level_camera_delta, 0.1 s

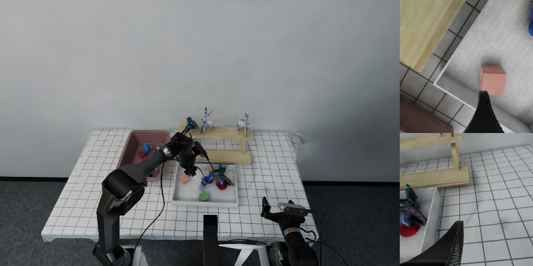R 316 734 278, 3 38 92, 99 11 -8, 100. L -49 765 441, 4 100 7, 51 4 -86, 52. Camera 882, 1 76 66, 100 -1 0

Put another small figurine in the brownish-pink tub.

R500500500500500500500 L561485479507486486507
